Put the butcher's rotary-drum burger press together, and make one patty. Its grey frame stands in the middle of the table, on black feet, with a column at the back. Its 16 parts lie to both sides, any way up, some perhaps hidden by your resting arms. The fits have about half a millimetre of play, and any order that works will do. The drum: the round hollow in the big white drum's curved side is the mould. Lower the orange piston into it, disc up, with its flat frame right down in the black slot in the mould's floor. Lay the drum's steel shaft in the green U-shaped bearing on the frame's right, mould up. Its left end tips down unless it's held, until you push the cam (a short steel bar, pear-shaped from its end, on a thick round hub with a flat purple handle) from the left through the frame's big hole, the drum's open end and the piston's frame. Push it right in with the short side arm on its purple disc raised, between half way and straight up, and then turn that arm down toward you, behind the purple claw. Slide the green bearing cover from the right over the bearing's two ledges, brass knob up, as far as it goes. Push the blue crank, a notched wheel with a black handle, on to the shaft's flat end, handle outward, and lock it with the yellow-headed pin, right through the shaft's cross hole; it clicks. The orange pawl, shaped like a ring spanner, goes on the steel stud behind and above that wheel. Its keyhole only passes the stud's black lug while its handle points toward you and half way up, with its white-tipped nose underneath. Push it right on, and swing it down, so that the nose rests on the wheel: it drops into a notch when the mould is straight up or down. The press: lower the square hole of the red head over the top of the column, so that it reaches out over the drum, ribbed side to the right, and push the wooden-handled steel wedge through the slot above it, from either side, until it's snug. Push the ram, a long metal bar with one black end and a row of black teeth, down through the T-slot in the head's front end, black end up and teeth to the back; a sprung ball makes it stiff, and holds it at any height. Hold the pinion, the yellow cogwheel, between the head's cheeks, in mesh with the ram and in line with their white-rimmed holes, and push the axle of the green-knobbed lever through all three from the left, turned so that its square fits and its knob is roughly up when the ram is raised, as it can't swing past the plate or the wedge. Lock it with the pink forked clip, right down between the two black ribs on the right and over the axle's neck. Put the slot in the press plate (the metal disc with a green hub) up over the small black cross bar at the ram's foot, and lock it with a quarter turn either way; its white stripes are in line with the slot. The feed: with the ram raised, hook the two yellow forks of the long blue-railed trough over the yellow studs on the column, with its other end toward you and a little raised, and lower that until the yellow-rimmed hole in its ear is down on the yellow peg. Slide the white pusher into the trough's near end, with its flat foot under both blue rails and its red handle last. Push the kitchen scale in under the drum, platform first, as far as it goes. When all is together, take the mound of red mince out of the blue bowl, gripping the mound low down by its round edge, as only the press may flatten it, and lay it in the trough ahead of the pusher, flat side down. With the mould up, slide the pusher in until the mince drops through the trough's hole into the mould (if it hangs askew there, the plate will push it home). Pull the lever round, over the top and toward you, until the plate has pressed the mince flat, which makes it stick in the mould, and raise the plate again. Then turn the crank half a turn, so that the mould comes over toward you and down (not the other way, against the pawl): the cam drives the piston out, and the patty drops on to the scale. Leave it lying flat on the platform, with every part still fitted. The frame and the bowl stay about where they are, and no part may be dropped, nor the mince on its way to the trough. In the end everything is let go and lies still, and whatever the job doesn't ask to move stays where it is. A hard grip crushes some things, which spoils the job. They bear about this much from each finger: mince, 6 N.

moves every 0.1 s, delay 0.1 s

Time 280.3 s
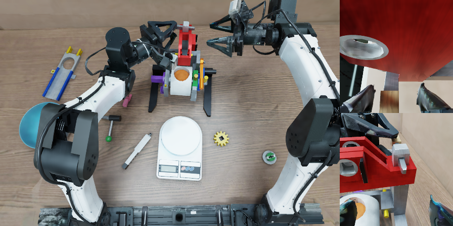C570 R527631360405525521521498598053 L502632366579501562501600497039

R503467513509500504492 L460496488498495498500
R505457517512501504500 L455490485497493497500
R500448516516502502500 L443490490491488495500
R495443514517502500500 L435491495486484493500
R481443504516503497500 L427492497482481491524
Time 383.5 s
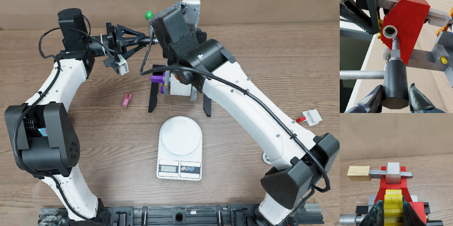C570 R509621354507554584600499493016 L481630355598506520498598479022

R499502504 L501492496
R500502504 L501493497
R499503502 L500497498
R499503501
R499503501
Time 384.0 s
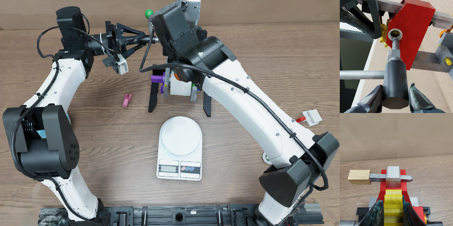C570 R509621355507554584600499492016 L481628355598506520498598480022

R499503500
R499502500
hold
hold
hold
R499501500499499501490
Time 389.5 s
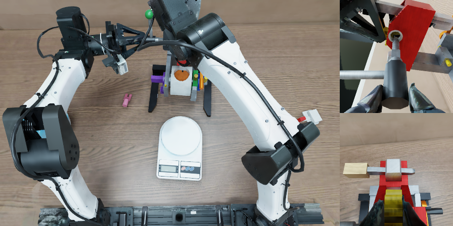C570 R509623355505567574600501492016 L481628354598506519498598480022

R502497492
R502497492
R501496494
R501496496
R501496496
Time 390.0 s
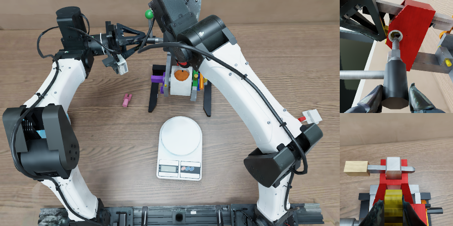C570 R509623355505567574600501493016 L481628354598506519498598480022

R501496496
R501496496
R501496496
R501496496
R501496496
R501496496
R501496496
R501496496
R502495499
R502495502
R502494502500501499490
R502494502
R503493501
R504492499
R501492498500500499490
R499492497500499499490
R498491497
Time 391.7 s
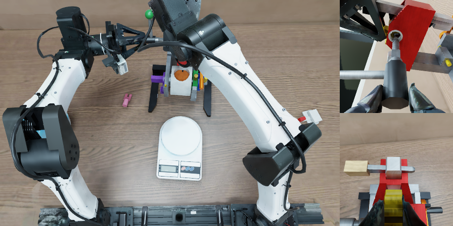C570 R509623355505568573600500493016 L481628354598506519498598480022

R497491497501499500490
R499492496501500500490
R500493495501501500490
R501494494
R501495493500502499490
R501495493500501499490
R500495493500500499490
R500496492
R500496492501499498490
R500496492
R500496492502500498490
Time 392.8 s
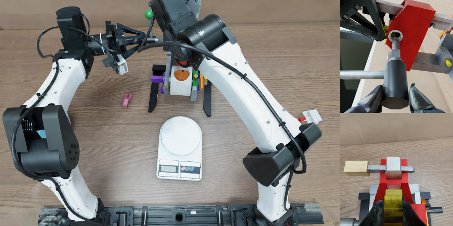C570 R509623355505567574600501492016 L481628354598506519498598480022

R500496493503500498490
R500496493503500498490
R500496493503500498490
R500496493503500498490
R500496494
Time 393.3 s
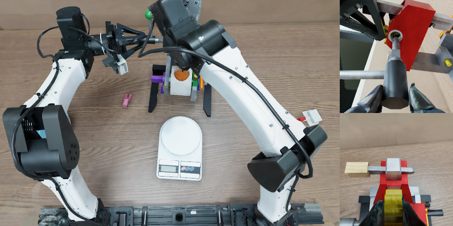C570 R509623355505564577600501492016 L481628354598506519498598480022

R499497494502499499490
R499497494
R499497494
R499497494
R499497494
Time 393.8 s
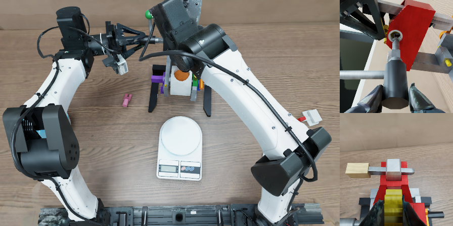C570 R509623354505563578600501492016 L481628354598506519498598480022

R499497494
R499497494
R499497494
R499497494
R499497494
R499497494
R499497494
R499497494
R499497494
R500497498499500499490
R501497502498500500490
R501497503497500500490
R501498505497500500490
R500497505497501500490
R500497505497501500490
R501497505497501500490
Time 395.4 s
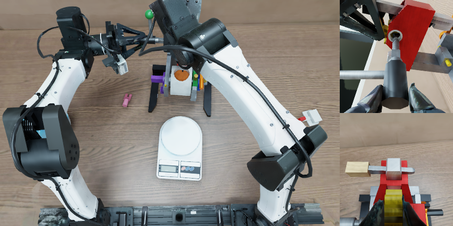C570 R509622355505567574600501493016 L481628354598506519498598480022

R501496505
R499498505498501500490
R497500508
R496498507
R496497506
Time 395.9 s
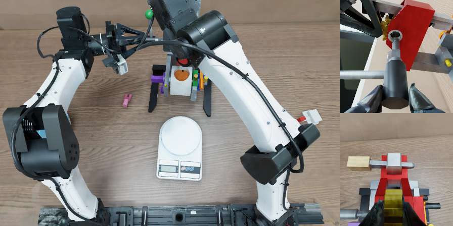C570 R509622353505570571600500494016 L481628354598506519498598480022

R498497505501501501490
R498497503
R501497503
R504497504501501502490
R506497503502502502490
R507497502502502502490
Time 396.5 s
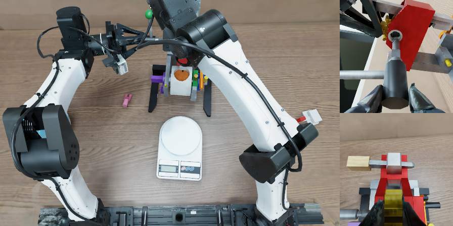C570 R509622353505570571600500494016 L481628354598506519498598480022

R503497501501501501490
R500497500501501499490
R498497500501501498490
R499497501501501497490
R498498501501501497490
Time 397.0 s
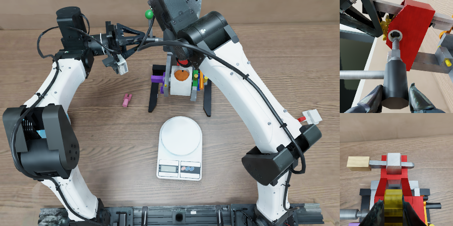C570 R509622353504570572600501493016 L481628354598506519498598480022

R496499500500501496490
R498500500500501497490
R500500500
R501500500501501500490
R503501500
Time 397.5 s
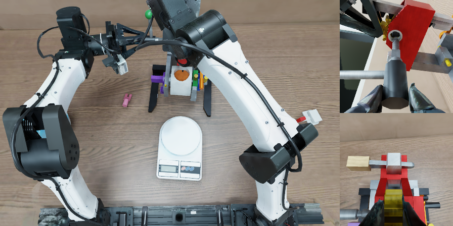C570 R509622353505570572600500493016 L481628354598506519498598480022

R504501499501501500490
R506501499
R504501499502501500490
R502501499502501499490
R502501499502501498490
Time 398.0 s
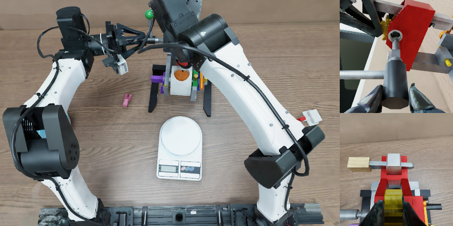C570 R509622353504568573600502493016 L481628354598506519498598480022

R502501500503501497490
R502501500503501497490
R502501499503501497490
R501501500502500497490
R501501500502500497490
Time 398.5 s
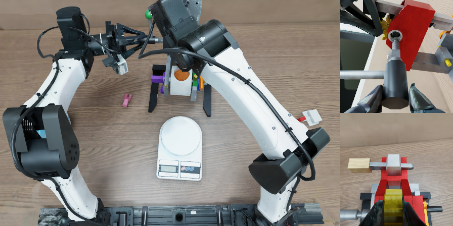C570 R509622353505565576600501492016 L481628354598506519498598480022

hold
hold
hold
hold
hold
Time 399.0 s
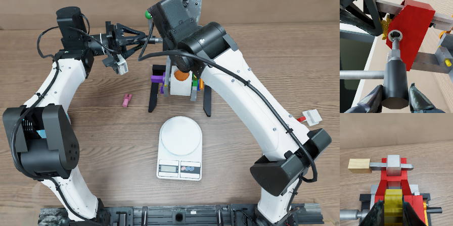C570 R509621353505564576600501493016 L481628354598506519498598480022

hold
hold
hold
L501500499499500500490
L502500499498499500490
L503500499
